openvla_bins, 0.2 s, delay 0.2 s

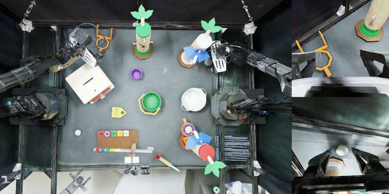R 332 -189 861, -4 5 100, 17 98 -5, 70. L -210 -233 739, 55 -50 67, 72 69 -7, 71. Camera 852, 3 -6 -100

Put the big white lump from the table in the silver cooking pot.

127 127 127 129 128 128 110 128 128 128 128 128 128 255
